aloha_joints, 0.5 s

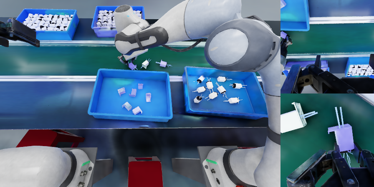R joints 19 58 26 -72 -28 123 19, 590 103 19, -1 -3 -100, -52 85 -2, 30. L joints 5 -62 6 -160 2 125 8, 344 399 387, 44 2 -90, -1 100 2, 88. Camera 35 52 655, 46 -2 -89, -1 -100 2
[0.090, -1.081, 0.098, -2.796, 0.042, 2.181, 0.135, 1.00, 0.339, 1.016, 0.449, -1.258, -0.490, 2.147, 0.338, 0.34]

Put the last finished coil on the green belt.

[0.090, -1.081, 0.098, -2.796, 0.042, 2.181, 0.135, 1.00, 0.339, 1.026, 0.452, -1.236, -0.481, 2.166, 0.340, 0.01]
